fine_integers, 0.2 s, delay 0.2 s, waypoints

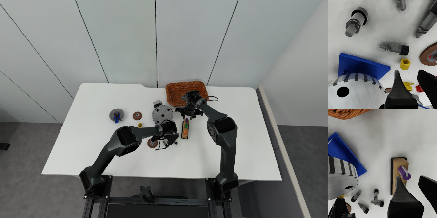R 391 -168 96, 0 -1 -100, -14 -99 1, 34. L 307 16 43, 29 32 -90, -75 66 -1, 35. Camera -117 -13 1014, 52 -1 -85, 2 -100 2
39114,-16843,9600,31252,-2219,34,3399,30657,1607,4324,-11262,24813,2433,3477

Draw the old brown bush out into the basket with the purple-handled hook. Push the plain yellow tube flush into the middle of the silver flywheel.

39072,-16824,9607,31268,-2178,78,3360,30562,1769,4292,-11441,24880,2530,3434
